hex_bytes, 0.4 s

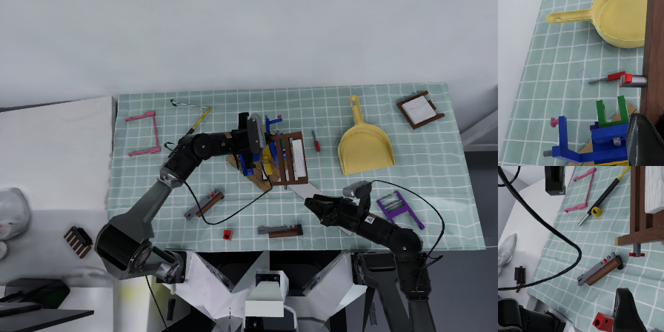R 113 779 150, -77 43 48, 62 70 37, 32. L 0 786 324, 72 61 32, 12 35 -93, 10. Camera 1062, -6 95 30, 100 6 0

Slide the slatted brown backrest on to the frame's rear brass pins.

800800800800800800ACF8A18688197DA8568CAFFF
